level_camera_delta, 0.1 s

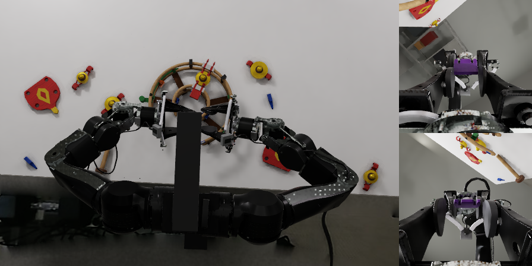R 13 1357 244, -94 26 24, -5 57 -82, 51. L -21 1353 240, 100 2 -4, 4 -58 81, 37. Camera 1560, 0 99 15, 100 0 0

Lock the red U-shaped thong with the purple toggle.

R508498498500500500501 L500500500500500500463
